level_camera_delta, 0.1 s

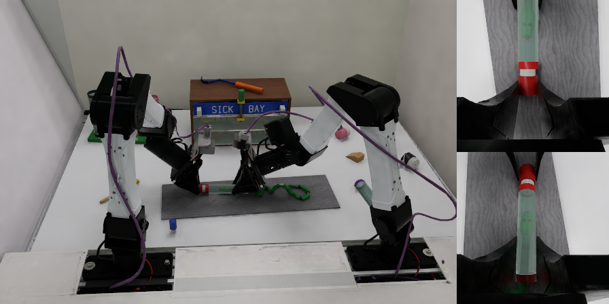R 19 798 1034, -90 43 -1, 0 2 100, 25. L -85 797 1034, 73 68 0, 1 -1 -100, 23. Camera 822, 0 55 84, 100 0 0

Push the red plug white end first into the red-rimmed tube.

R498498499500499501475 L504498501501501499477
